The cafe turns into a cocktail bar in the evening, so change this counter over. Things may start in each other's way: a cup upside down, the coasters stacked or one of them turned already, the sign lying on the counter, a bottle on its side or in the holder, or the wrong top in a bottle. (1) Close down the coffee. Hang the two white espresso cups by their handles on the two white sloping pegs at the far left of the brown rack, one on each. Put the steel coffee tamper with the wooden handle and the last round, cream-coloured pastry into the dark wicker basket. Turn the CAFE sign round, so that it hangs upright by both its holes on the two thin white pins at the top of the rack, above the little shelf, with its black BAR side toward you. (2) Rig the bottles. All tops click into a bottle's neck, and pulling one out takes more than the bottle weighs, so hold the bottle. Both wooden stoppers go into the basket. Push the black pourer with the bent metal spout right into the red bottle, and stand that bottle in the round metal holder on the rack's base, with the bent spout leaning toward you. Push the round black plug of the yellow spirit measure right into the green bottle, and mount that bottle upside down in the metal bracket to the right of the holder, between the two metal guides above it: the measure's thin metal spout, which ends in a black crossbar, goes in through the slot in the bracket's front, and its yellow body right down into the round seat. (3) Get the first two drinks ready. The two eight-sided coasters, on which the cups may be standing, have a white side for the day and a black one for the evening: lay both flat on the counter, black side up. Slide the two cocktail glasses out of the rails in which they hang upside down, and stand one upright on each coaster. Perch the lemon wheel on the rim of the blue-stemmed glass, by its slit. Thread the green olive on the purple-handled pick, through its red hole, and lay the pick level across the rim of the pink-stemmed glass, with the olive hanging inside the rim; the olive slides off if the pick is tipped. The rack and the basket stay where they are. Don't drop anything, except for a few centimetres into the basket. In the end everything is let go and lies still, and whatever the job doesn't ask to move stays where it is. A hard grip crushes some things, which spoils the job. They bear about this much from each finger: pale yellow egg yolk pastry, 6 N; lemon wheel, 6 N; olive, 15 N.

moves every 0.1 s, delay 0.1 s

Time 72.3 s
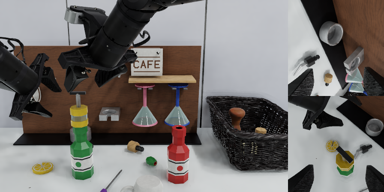C517 R469537391445572542567508574067 L447556420541569559521430568061

R482490485504496514500
R480505479503496514500
R479517475502497514500
R485532472505500512500
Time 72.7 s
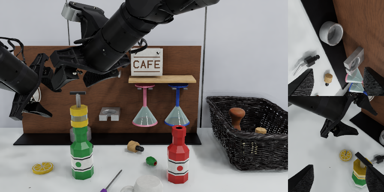C517 R464537385434563541562516577067 L447556420541569559521430568061

R490542471507503509500
R498538481511506506500
R504531491513509504500
R512531508515513501500
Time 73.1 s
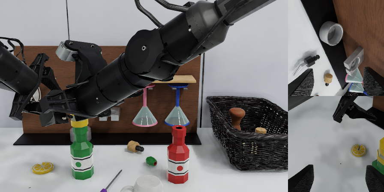C517 R461550376429554545562517577067 L447556420541569559521430568061

R518535518514516499500
R522539525512518498500
R524542529510518498500
R521537527508515498500
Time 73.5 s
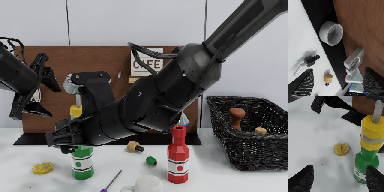C517 R466562381438546564574507567067 L447556420541569559521430568061

R516531523506512498500
R507520519503507499500
R500511519502504500500
R498503514502502501500
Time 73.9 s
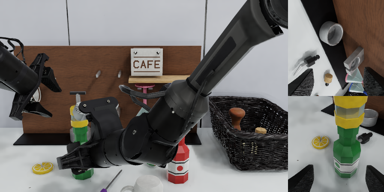C517 R470572386447544572581502559067 L447556420541569559521430568061

R499499509
R500500505
R499499504
R499499504
R500498504
